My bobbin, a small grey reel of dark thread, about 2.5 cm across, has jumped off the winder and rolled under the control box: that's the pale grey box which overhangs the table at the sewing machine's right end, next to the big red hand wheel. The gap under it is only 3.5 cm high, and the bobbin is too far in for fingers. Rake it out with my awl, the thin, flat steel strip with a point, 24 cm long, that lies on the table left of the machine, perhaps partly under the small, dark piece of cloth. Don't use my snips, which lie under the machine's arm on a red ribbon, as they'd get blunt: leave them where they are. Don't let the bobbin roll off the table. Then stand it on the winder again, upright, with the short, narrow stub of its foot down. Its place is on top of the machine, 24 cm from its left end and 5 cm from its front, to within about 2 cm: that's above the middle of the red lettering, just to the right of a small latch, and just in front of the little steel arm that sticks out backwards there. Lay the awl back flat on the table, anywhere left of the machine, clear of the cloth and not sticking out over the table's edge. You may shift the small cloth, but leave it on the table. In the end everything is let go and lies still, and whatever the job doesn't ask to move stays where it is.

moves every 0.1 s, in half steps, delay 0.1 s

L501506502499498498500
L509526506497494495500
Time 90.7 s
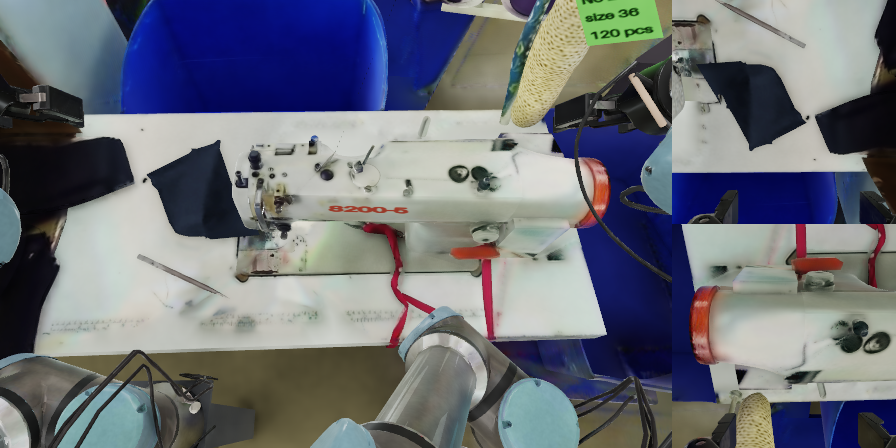C564 R590611341499589545400499500088 L406610342497589546400498497087

L517556513492486491500
L529592520489476486500
L540630523484466482500
L549664522479456478500
L554696516474446473500
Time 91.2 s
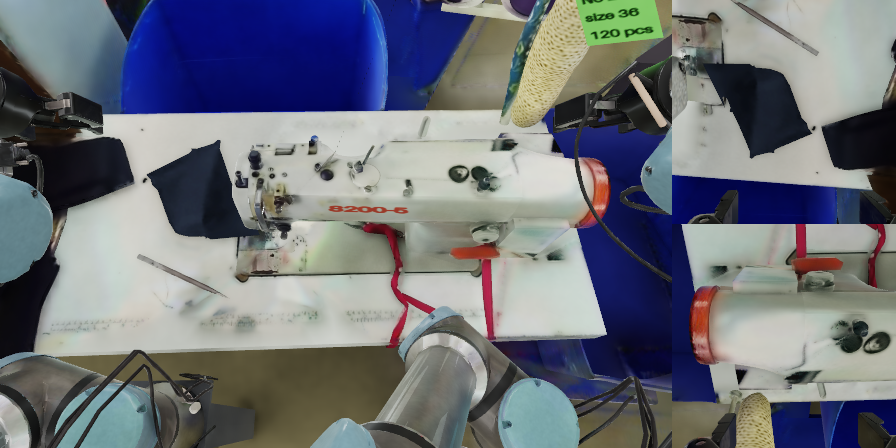C564 R590611341499589545400499500088 L409619344498591542401503488087

L557722505472438473500
L557740489469432472500
L551752469467426473500
L546754449465424477500
L532694452473440483500
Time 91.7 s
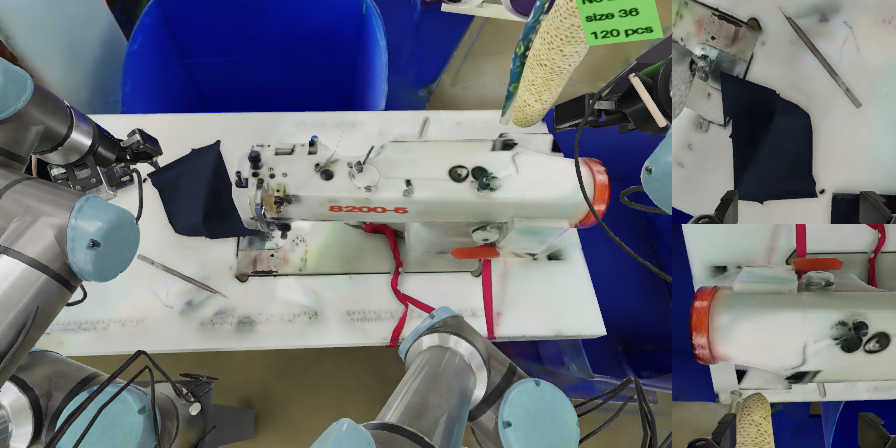C564 R590611341499589545400499500088 L417652344500596528411513456087

L526688439473440486500
L521682426472440489500
L515686413471436492500
L510682400473434493500
L503666397474438495500
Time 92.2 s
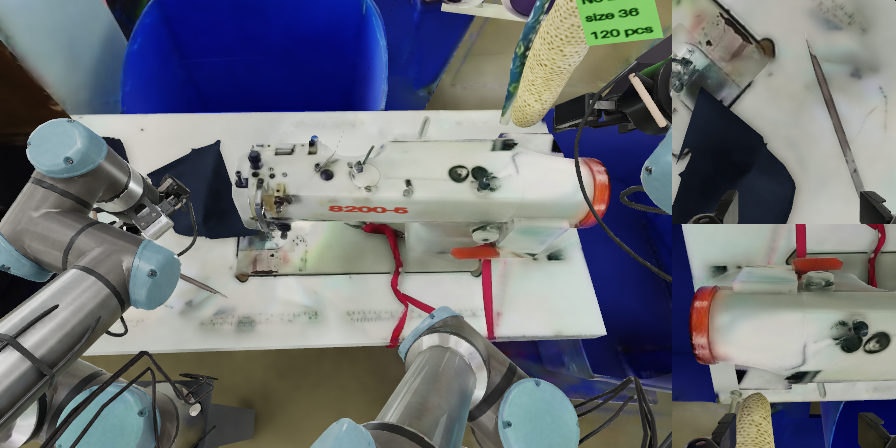C564 R590611341499589545400499500088 L421685333501599512434509425087

L499642402477444497500
L496614416480454498500
L495582435486466499500
L497552457491478501500
L499528475494488501500
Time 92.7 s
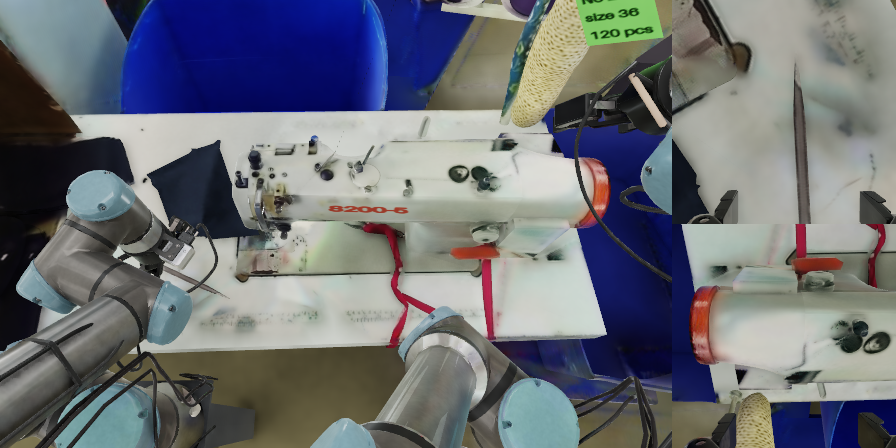C564 R590611341499589545400499500088 L421703321500600502454502411087

L499514487497494499500
L500506493
L501504497
hold
hold
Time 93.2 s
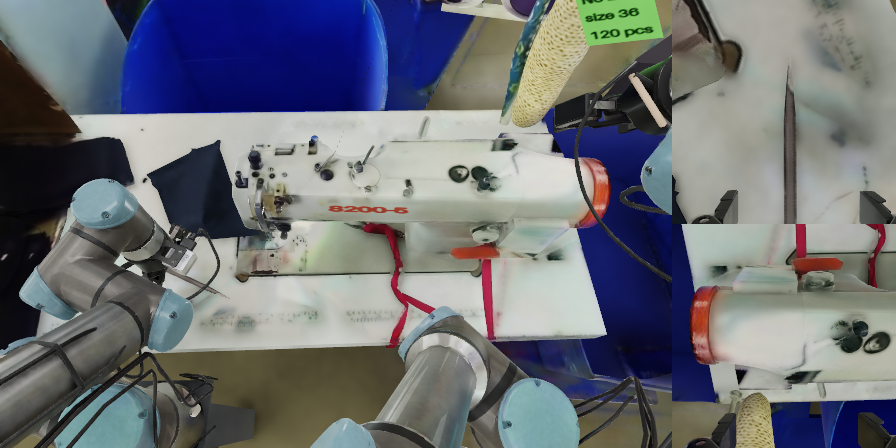C564 R590611341499589545400499500088 L421705319500600500457500409087

hold
hold
hold
L500500500500500500460
L501502502500500500460
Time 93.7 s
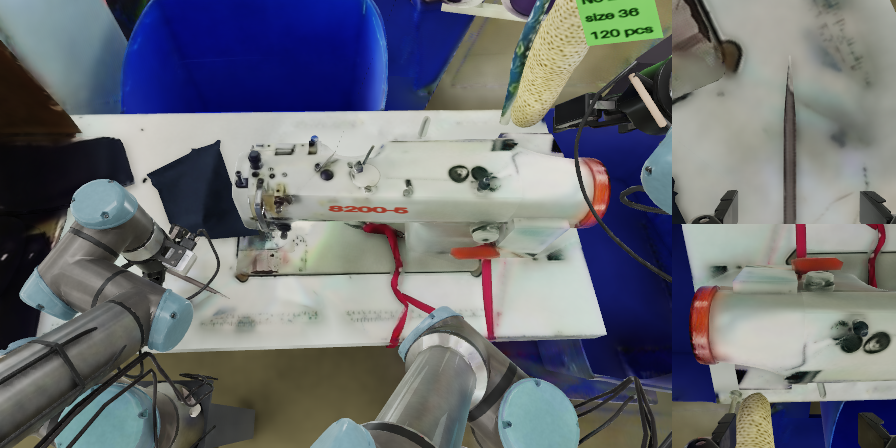C564 R590611341499589545400499500088 L421705319500600500458500409087

L499504503500500500460
L500506504
L500506504500500500460
L500508504500500500466
L499506503500500500477
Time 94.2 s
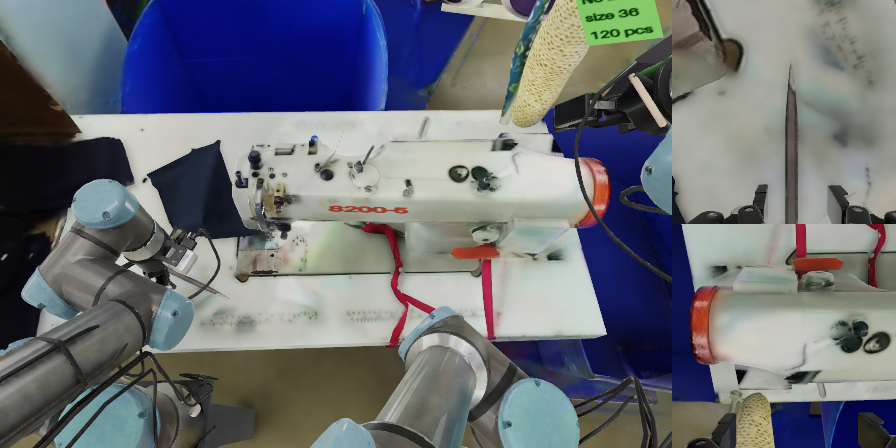C564 R590611341499589545400499500088 L421706319500600500458500409047

L499508503500500500477
L499508503500500500489
L499508503
L499508503
L499508503
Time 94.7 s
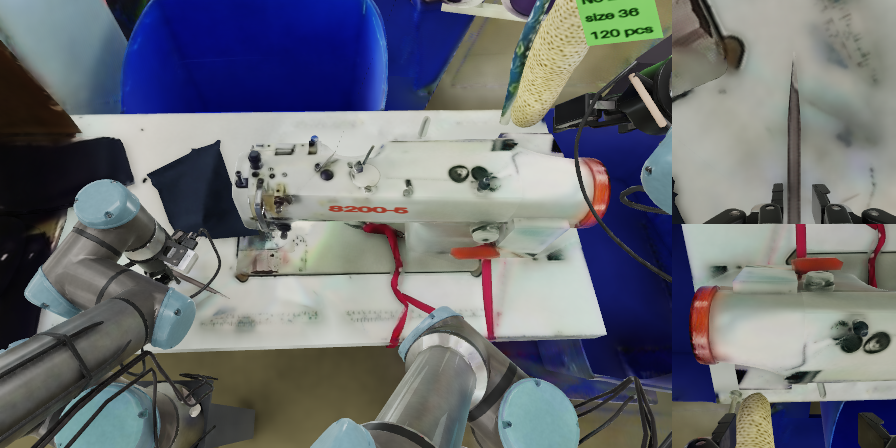C564 R590611341499589545400499500088 L421707320500600500458500409024

L499508503
L499508503
L501506502
L500506500
L500506500
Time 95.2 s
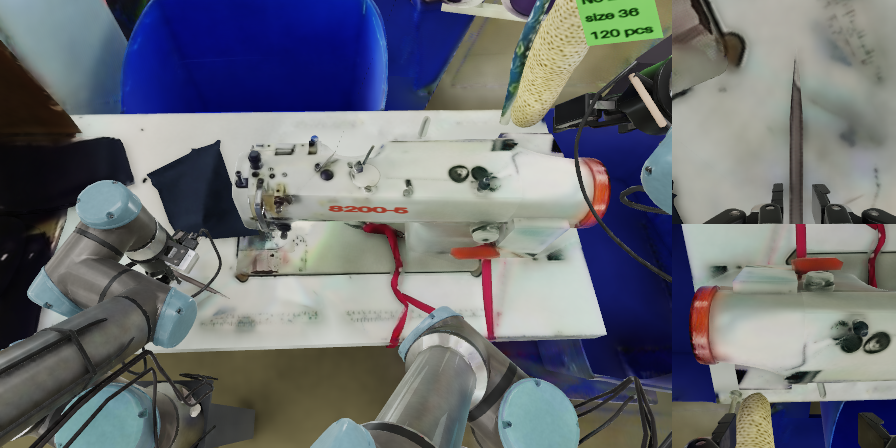C564 R590611341499589545400499500088 L421708320500600500458500409024

L500506500
L500508500
L500508500
L500508500
L500508500
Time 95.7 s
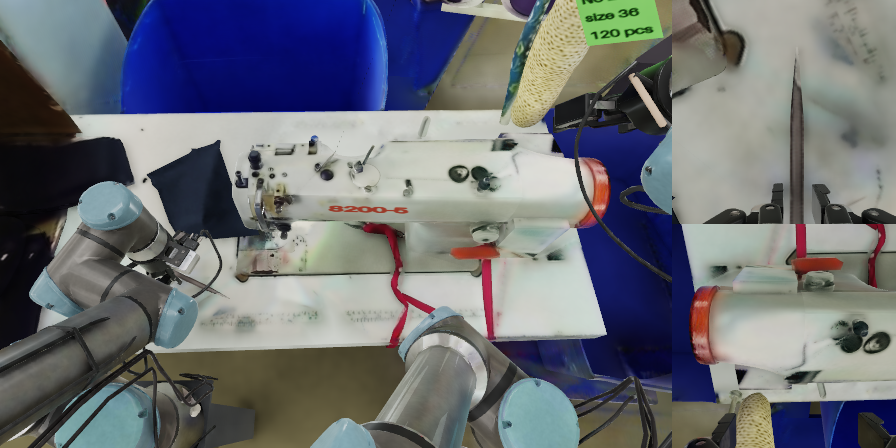C564 R590611341499589545400499500088 L421709320500600500458500409024

L500508500
L500506500
L500506500
L500506500
L500506500
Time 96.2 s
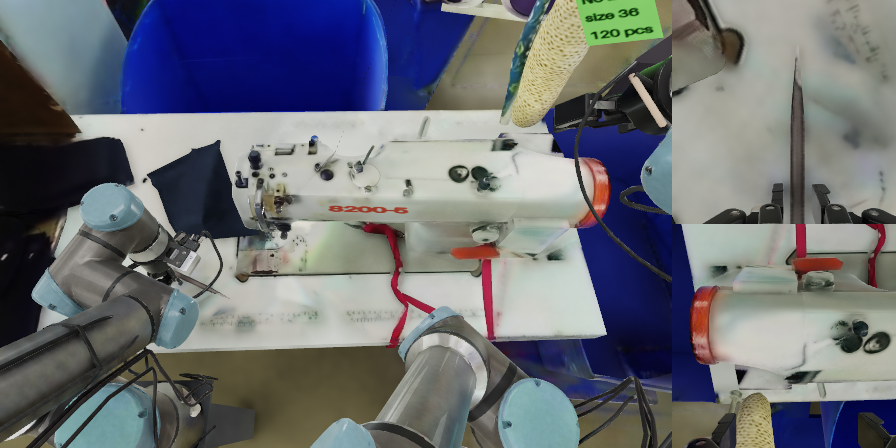C564 R590611341499589545400499500088 L421711320500600500458500409024

L500506500
L500508500
L500506500
L500506500
L499506498
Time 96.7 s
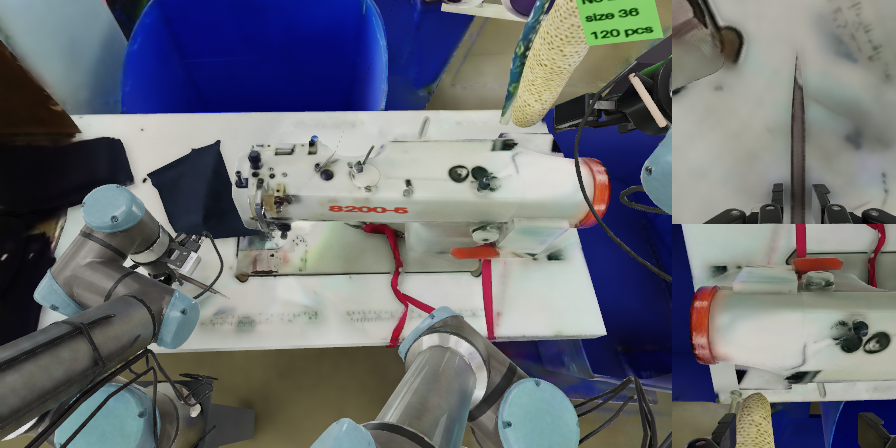C564 R590611341499589545400499500088 L421712320500600500458500409024

L499506498
L500500500
L500500500
L500498500
hold
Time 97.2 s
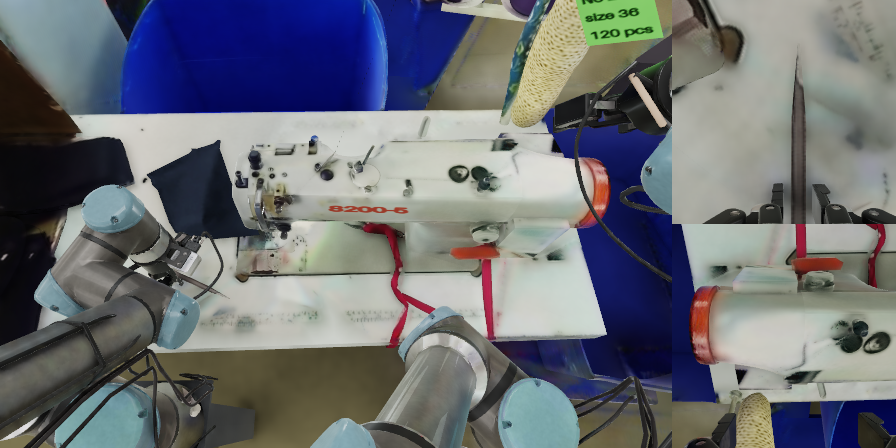C564 R590611341499589545400499500088 L421712321501600500458501409024

L501498502500500500475
L501498502500500500475
L501498502502500499475
hold
L501500502502500499489
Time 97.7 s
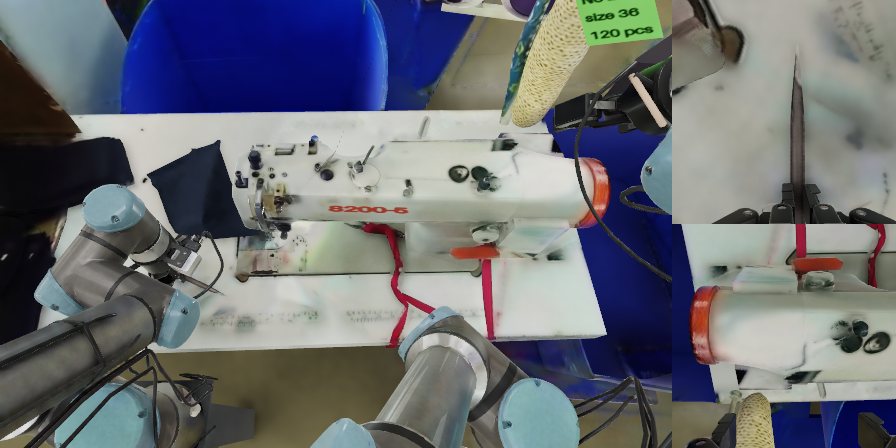C564 R590611341499589545400499500088 L421712321500600500458500409011

L500500500500500500489
L499500498500500500489
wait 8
L501492502
L501486502
L502462503500502500490
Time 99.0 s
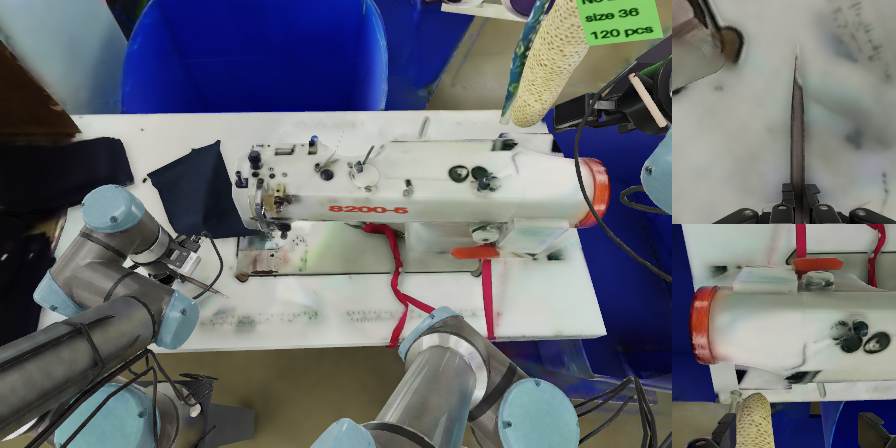C564 R590611341499589545400499500088 L421711320501600500458501409011

L505442504500504500490
L510410505500516500490
L515386505500526500490
L523362507500538500490
L527346507500548500490
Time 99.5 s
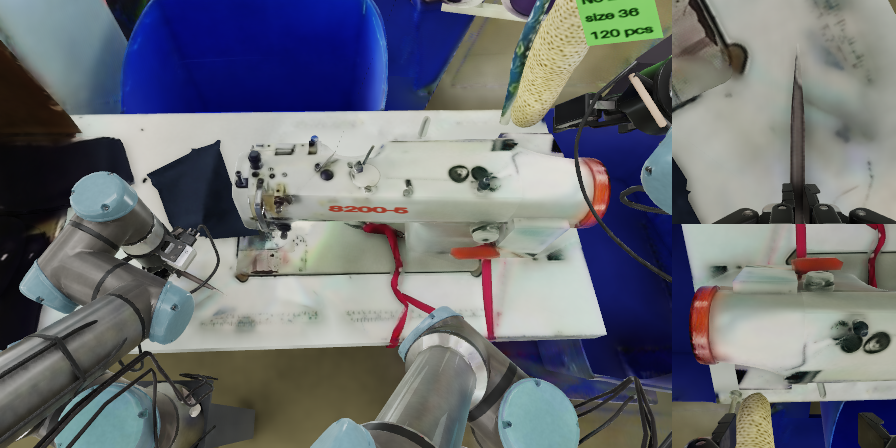C564 R590611341499589545400499500088 L422700321500600500452500412011

L532330506500556500490
L535320507500562500490
L528358504500548500490
L528358504500548500490
L528358504500548500490
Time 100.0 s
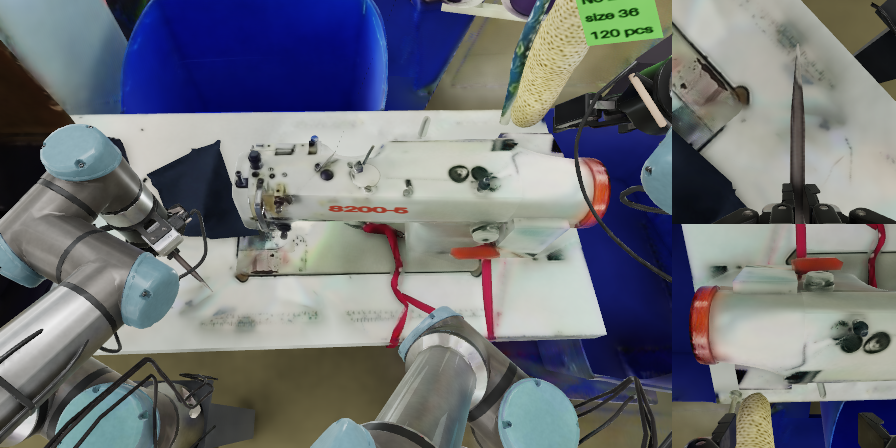C564 R590611341499589545400499500088 L426678322500600500431500427011

L532348506500552500490
L533338508501558502490
L535336507501558502490
L533336508501558502490
L526362505502548499490
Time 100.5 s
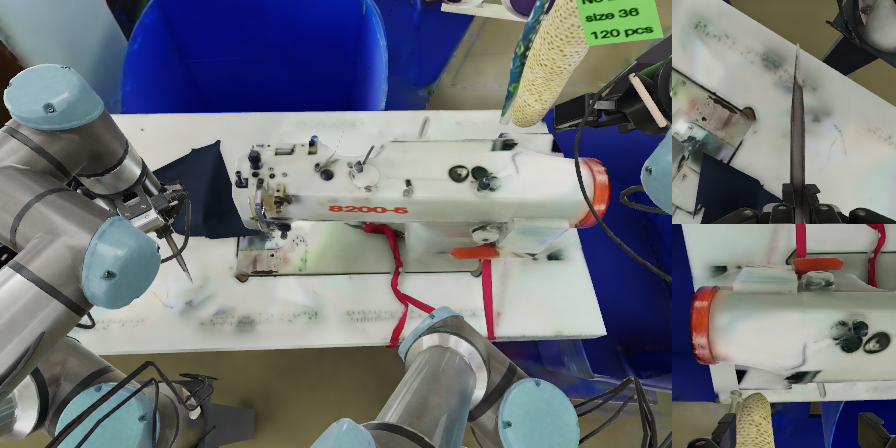C564 R590611341499589545400499500088 L430656323500600499414500449011

L522388505502540499490
L515424502500526500490
L510454501500516500490
L507476500500508500490
L504488502
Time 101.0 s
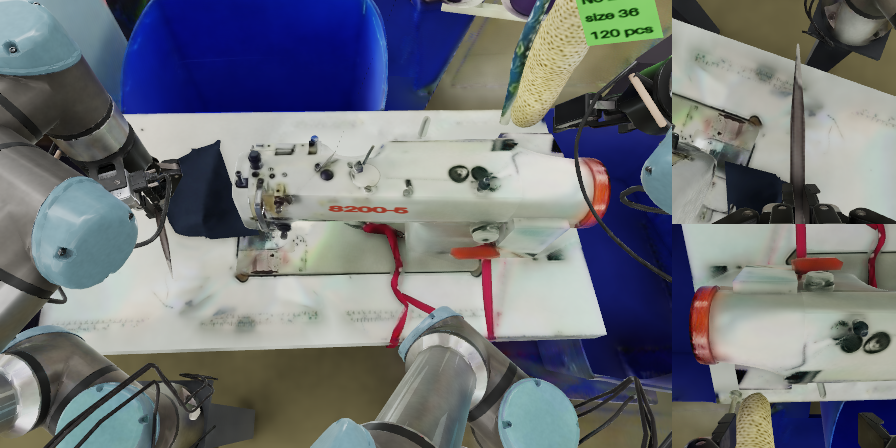C564 R590611341499589545400499500088 L433640324500600500406500466011

L504494502
L503496501
hold
hold
hold
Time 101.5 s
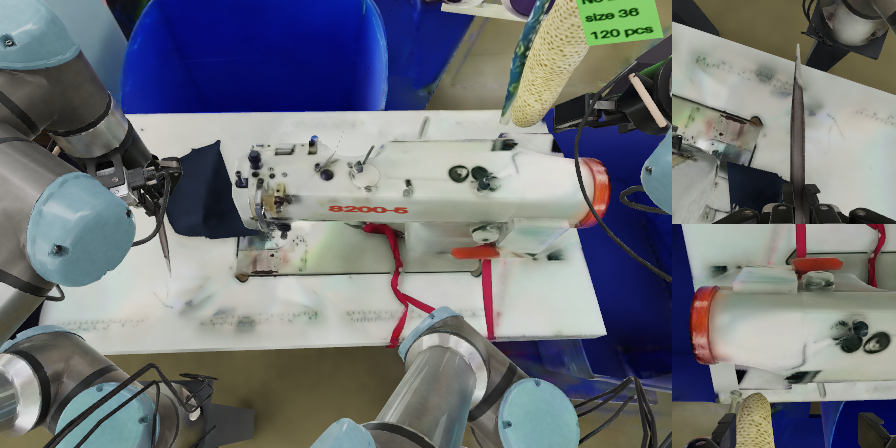C564 R590611341499589545400499500088 L434639324500600500406500467011

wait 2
L501500502500502500490
L506496506500508500490
L515490509500518500490
L527482517500528500490
L540474523500540500490
L552468527500552500490
L563462534500564500490
L574456537500574500490
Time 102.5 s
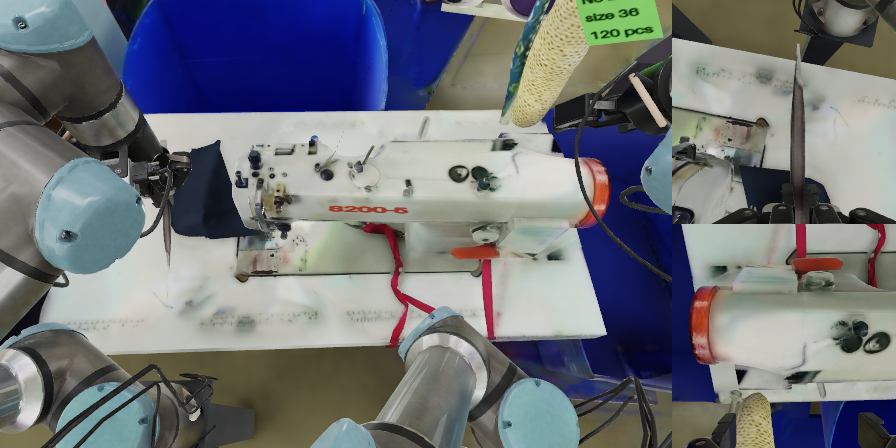C564 R590611341499589545400499500088 L438636326500600500402500483011

L586452541500584500490
L596448542500592500490
L606446543500598500490
L615446542500604500490
L623446540500608500490
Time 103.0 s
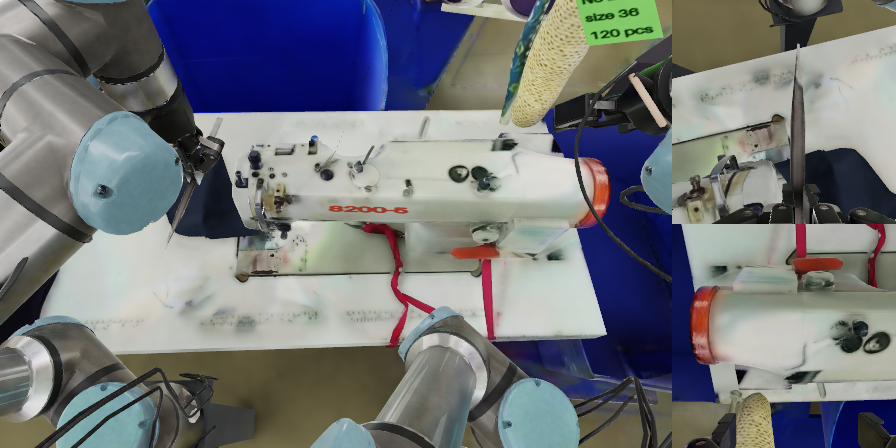C564 R590611341499589545400499500088 L451629332500600500404500526011

L628448537500612500490
L633448534500614500490
L635452530500614500490
L636454527500612500490
L636458523500610500490
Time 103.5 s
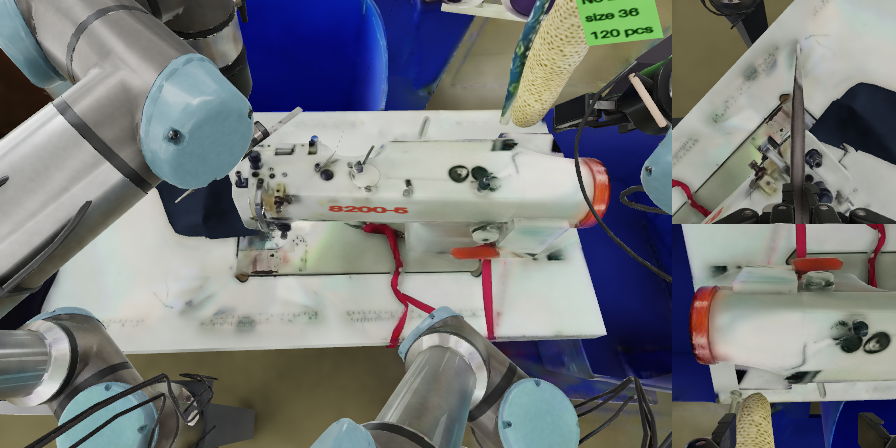C564 R590611341499589545400499500088 L473620339500600500439500579011

L634462517500606500490
L629466512500602500490
L624470507500596500490
L615474505498588501490
L606478501498580501490
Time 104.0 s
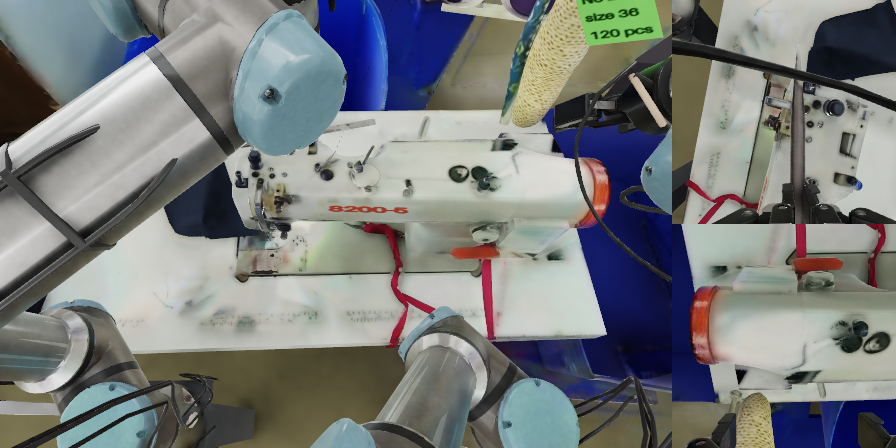C564 R590611341499589545400499500088 L490615341500600500483500599011

L593482499500570500490
L581486498500560500490
L563490496500548500490
L546492498500536500490
L529496498500522500490
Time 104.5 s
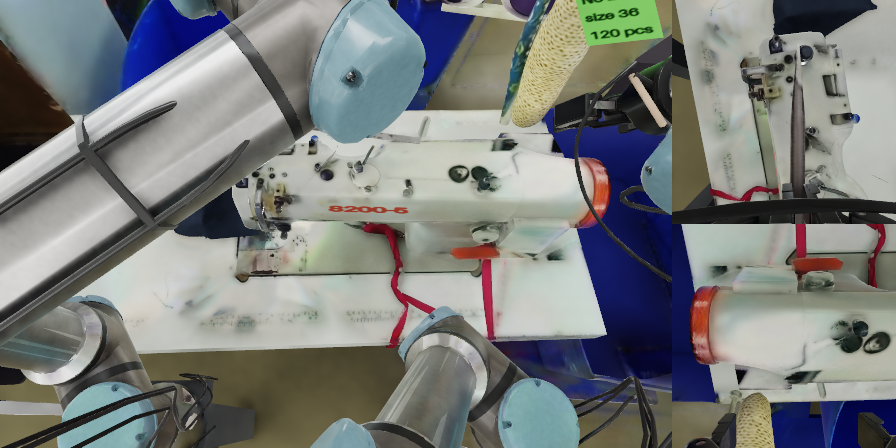C564 R590611341499589545400499500088 L504612341500600500518500598011

L516498500500514500490
L509500499500506500490
hold
hold
hold
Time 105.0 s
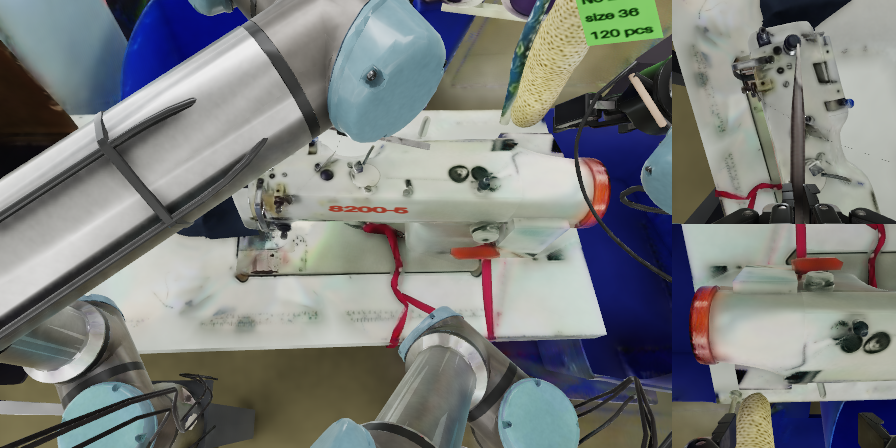C564 R590611341499589545400499500088 L507612340500600500526500597011

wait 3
R497506499498502504500
R484520496495506515500
R464542491488512531500
R441566484479520550500
R415586477470530570500
R391596468460540588500
R370596460449550604500
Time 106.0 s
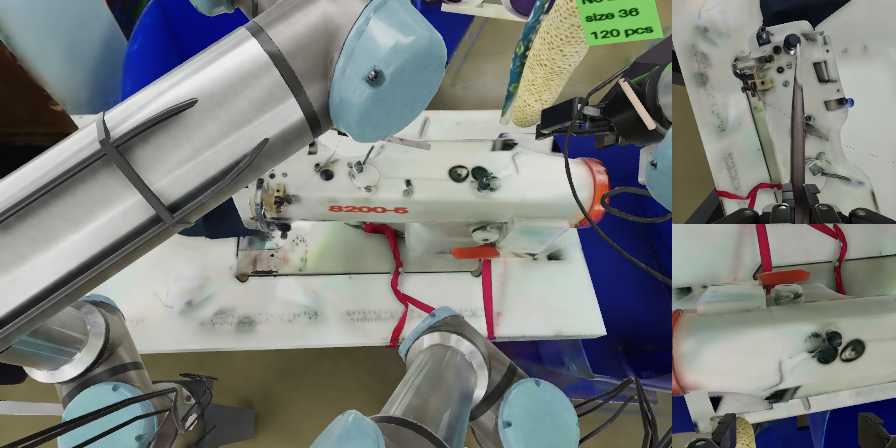C564 R583618340485591539402481508088 L507612340500600500526500597011

R353586454437560616500
R340566452425568623500
R336542455415574626500
R341514461407576627500
R352490468398578625500
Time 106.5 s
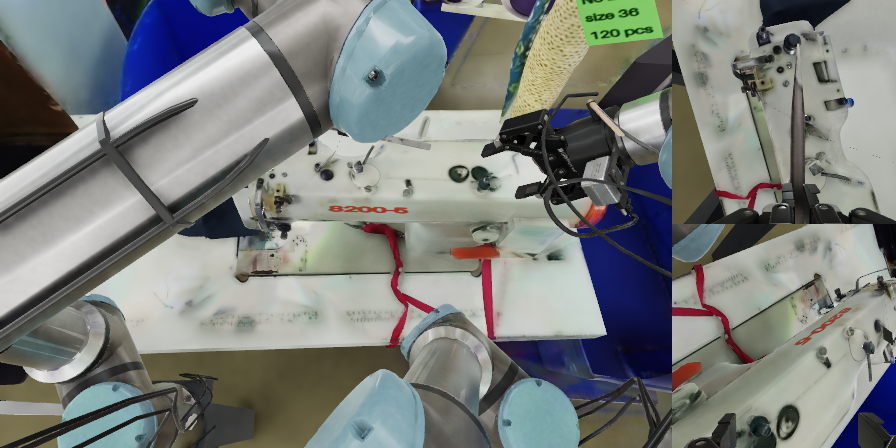C564 R561631333442579522436440548088 L507612340500600500526500597011

R368468480394574621500
R390452492392570615500
R410444503396564606500
R433442513401556595500
R450446519412548582500
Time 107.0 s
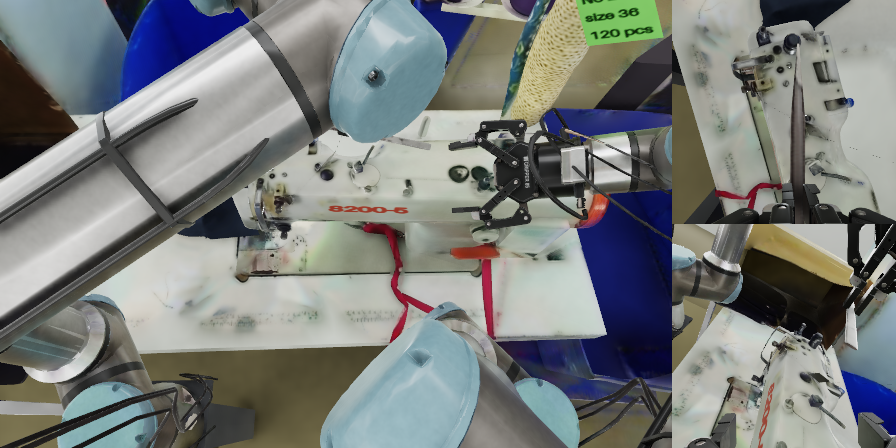C564 R542626330410541518499458591088 L507612340500600500526500597011

R468454520428538567500
R480466517446526549500
R488478512465516531500
R495488508480510517500
R498494504489504509500
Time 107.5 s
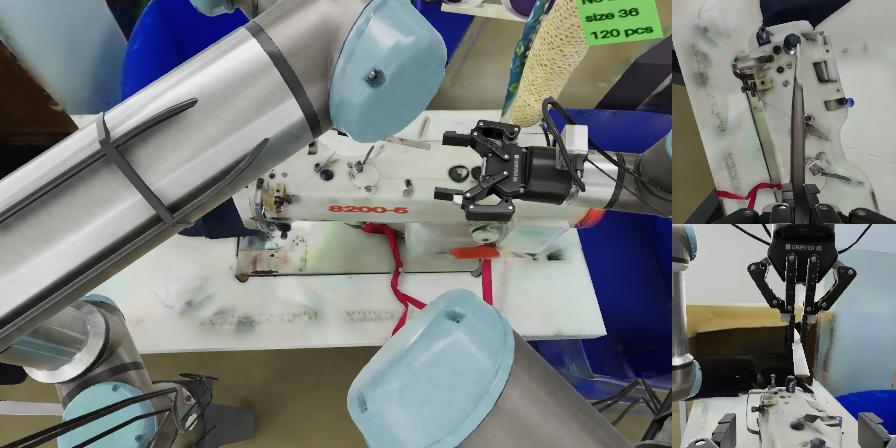C564 R536620332405518524524496597088 L507612340500600500526500597011

R499498503494502506500
hold
hold
hold
hold
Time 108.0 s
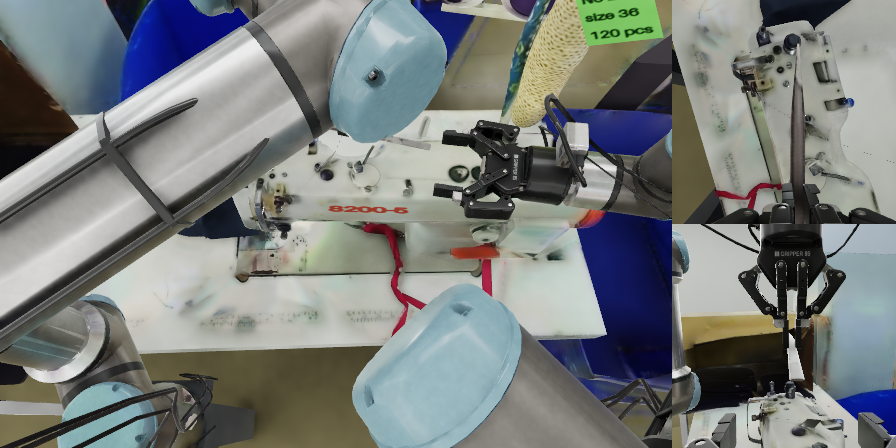C564 R536620333404515525526501597088 L507612340500600500525500597011

hold
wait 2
R486490504502500503483
R474480507503500510483
R460468511505500516466
R452462513505500520466
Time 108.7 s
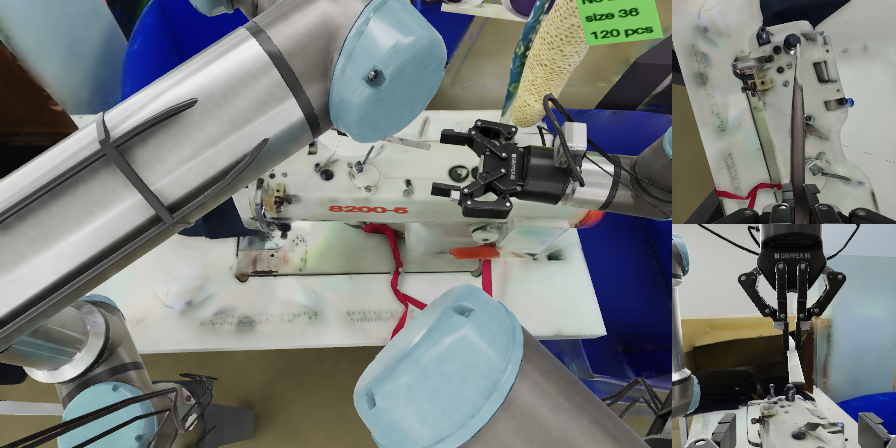C564 R535619333404513525526500597082 L507612340500600500526500597011

R447458513506500522460
R446456514507500524465
R460466511506500517460
R472476508503500512460
R484486505501500506460
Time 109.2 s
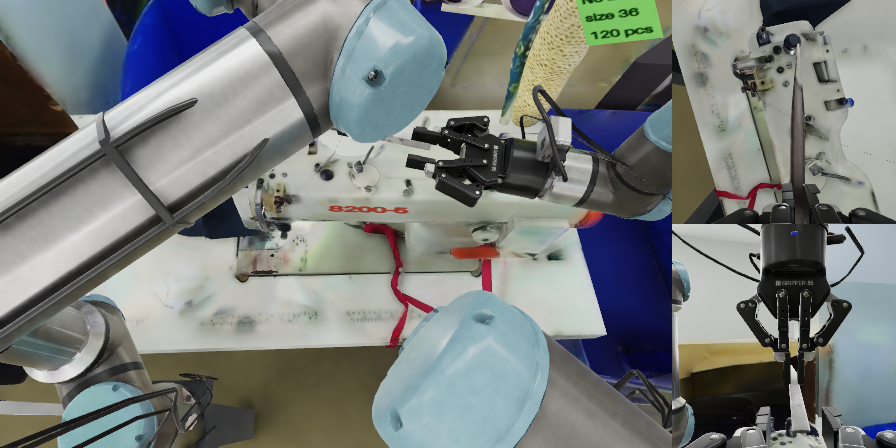C564 R527613335403502525525500597039 L507612340500600500526500597011

R492492502499500503464
R497496502501500502476
R498498501500500500485
R500498500500500500488
R500498500500500500488
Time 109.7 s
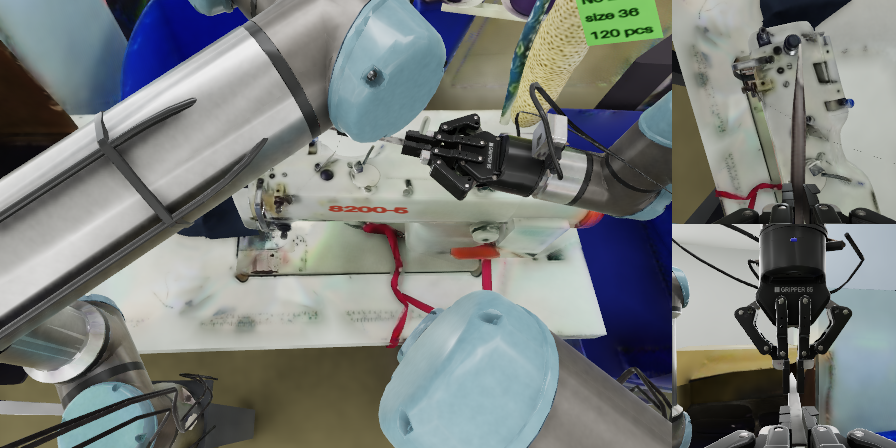C564 R526612335403500526526500597012 L506612340500600500525500597011

R500498500500500500488
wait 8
L502500499500500500525
L502500499500500500525
L502500499500500500525
L500500500500500500525
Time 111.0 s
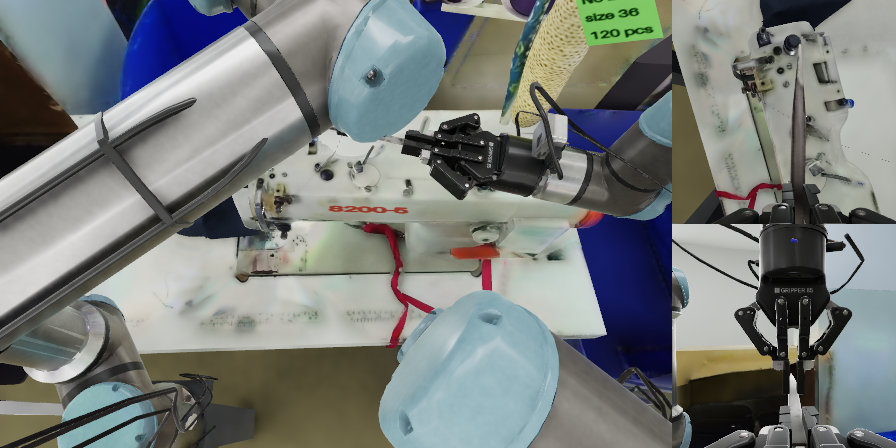C564 R526612335403500526526500597012 L506612340500600500525500597020

L500500500500500500516
hold
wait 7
L500474500
L500450500
L500450500
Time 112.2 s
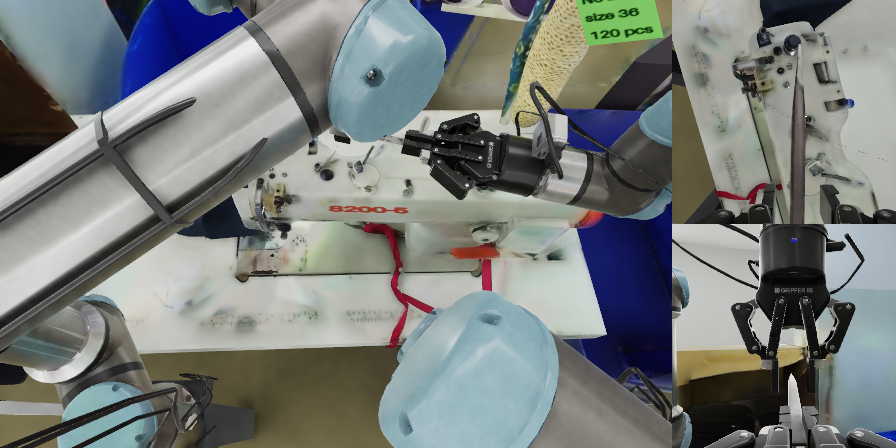C564 R526612335403500526526500597012 L506611340500600500525500597036

L503462501
L503478501
L503488501
L503496501
hold
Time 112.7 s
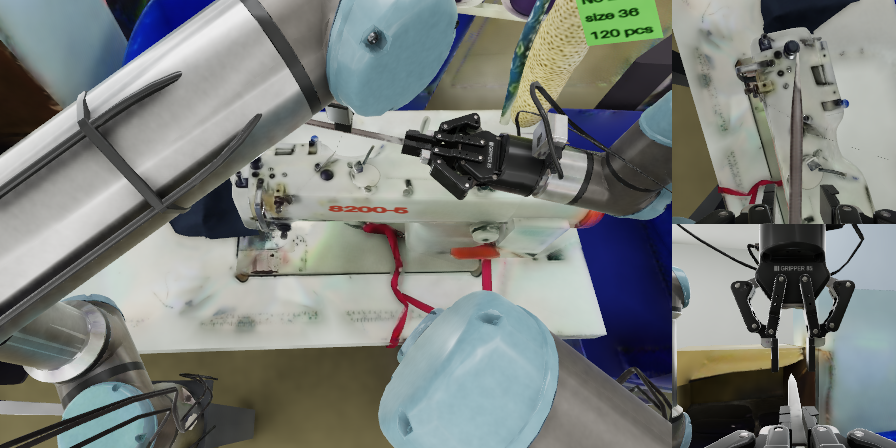C564 R526612335403500526526500597012 L506606340500600500525500597036

hold
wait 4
R513500506
R551496525500504500490
R613492551500508500490
R690490574500512500490
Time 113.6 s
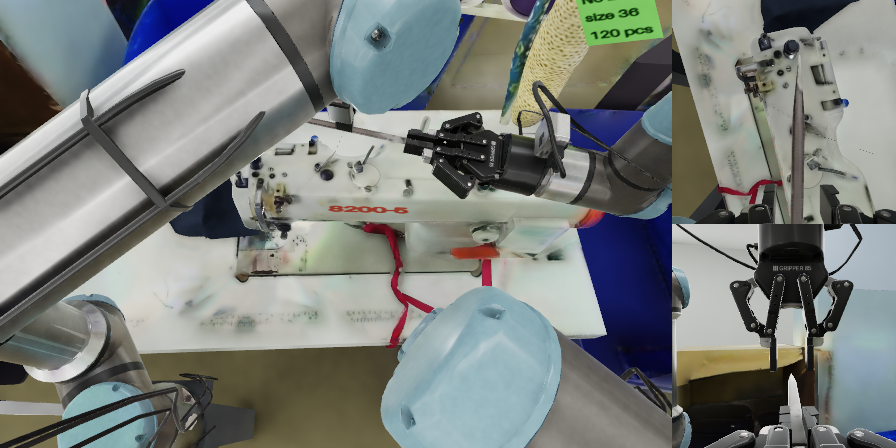C564 R528611336403500526526500597012 L507606341500600500525500597036

R773494587500516500490
R736496569500514500490
R796508556500516500490
R726510533500512500490
R796526514500516500490
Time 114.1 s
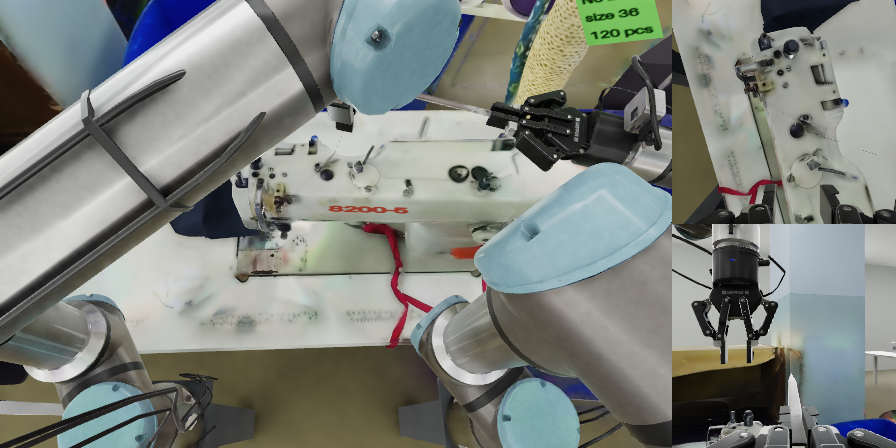C564 R562610347406500533533500594012 L507606341500600500525500597036

R729524503500512500490
R806546472500516500490
R737540470500512500490
R808566429500516500490
R737554435500514500490
